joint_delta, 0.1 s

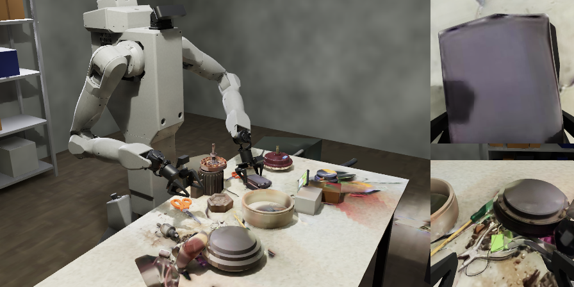R joints 31 -4 -3 125 -3 -25 1, 442 -247 166, 93 1 -37, 2 -100 2, 89. L joints 13 62 -57 -111 75 34 -31, 423 245 20, 41 -15 -90, -36 -93 -1, 87. Camera 1360 -1450 908, -53 78 -34, 83 56 0

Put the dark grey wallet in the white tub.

R500500500500500500500499 L502503503495508507496495
